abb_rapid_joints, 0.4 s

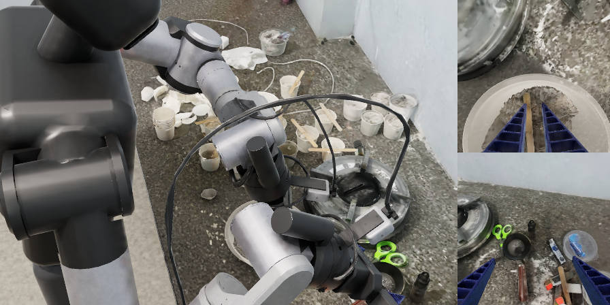R joints -9 -25 -18 -135 -35 85 -91, 437 -294 180, 79 13 -60, 18 -98 1, 103. L joints -72 17 -68 -91 46 85 23, 364 -79 41, 32 -12 -94, -35 -94 0, 23. Camera 43 -738 979, 20 69 -70, 96 -28 0
T_ROB_R: MoveAbsJ [-9.4,-24.8,-18.1,-134.7,-34.9,85.4,-90.6], vmax, fine, tool0;
T_ROB_R: g_MoveTo 103.4;
T_ROB_L: MoveAbsJ [-71.9,17.1,-67.9,-91.1,45.7,85.1,22.7], vmax, fine, tool0;
T_ROB_L: g_MoveTo 23.0;

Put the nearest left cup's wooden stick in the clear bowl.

T_ROB_L: MoveAbsJ [-72.9,17.3,-67.2,-92.1,46.6,86.6,22.4], vmax, fine, tool0;
T_ROB_L: g_MoveTo 24.0;
